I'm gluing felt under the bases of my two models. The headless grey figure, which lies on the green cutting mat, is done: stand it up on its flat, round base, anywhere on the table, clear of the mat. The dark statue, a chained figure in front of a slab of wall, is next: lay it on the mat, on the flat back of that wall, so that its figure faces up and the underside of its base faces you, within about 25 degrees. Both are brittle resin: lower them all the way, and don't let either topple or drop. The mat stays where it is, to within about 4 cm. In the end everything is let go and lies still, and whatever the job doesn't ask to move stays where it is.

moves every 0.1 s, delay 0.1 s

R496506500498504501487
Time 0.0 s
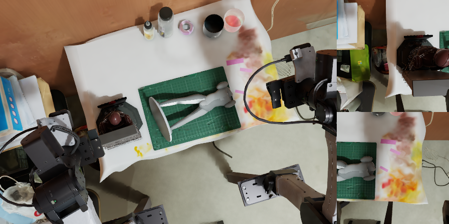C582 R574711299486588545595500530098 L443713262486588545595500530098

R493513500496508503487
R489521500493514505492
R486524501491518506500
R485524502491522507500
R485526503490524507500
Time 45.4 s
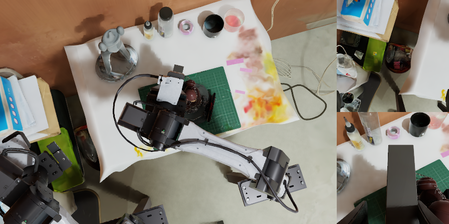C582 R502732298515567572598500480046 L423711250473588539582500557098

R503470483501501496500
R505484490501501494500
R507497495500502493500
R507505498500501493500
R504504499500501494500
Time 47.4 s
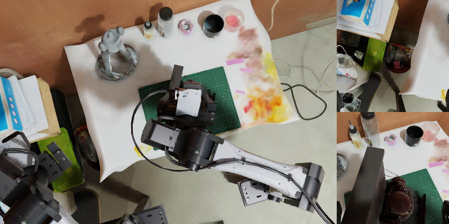C582 R514724292504563578600496498097 L423711250473588539582500557098

R500487504506470509500
R498485501506469509500
R498484499506468510500
R496484497507468510500
R495485495507467510500
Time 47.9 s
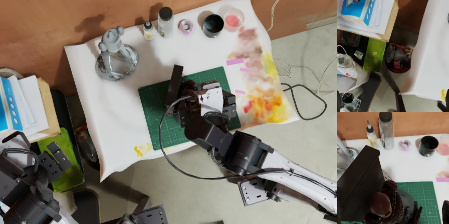C582 R522723292478560577596501527097 L423711250473588539582500557098

R495487493508466510500
R496488492508466511500
R498489491510465511500
R497488490511465512500
R496489489513464512500
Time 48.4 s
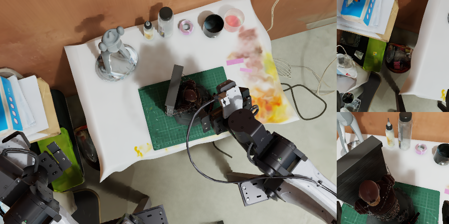C582 R530726292454555569585505553097 L423711250473588539582500557098

R494490489514463513500
R493493490516463512500
R492495490518463512500
R490499491520464512500
R489501492522464512500
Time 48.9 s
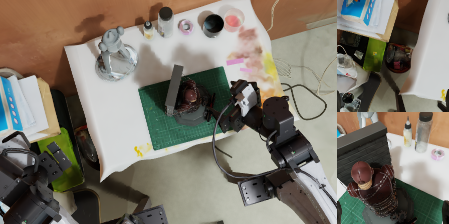C582 R536732293432548556566508574097 L423711250473588539582500557098

R486508493522465511500
R485513494523465510500
R486501492521472509500
R488500492519475509500
R490498493518478509500
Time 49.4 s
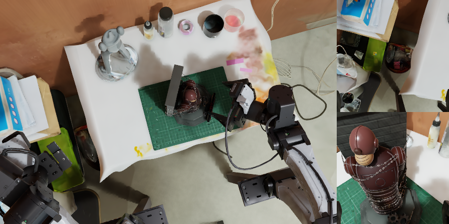C582 R535745293416539537542505590097 L423711250473588539582500557098

R492507495515480508500
R494505493512484507500
R495499493511487506500
R497495495509489506500
R498498496506491505500
